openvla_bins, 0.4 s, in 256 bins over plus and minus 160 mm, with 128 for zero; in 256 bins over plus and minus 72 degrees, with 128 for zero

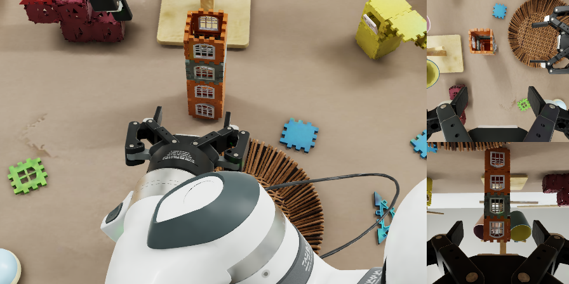R -26 -37 832, 10 -58 81, -99 -9 6, 87. L -101 -183 766, 20 50 84, -10 87 -49, 87. Camera 867, 0 -51 -86

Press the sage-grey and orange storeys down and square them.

128 128 128 128 128 128 255 126 126 120 129 119 133 254
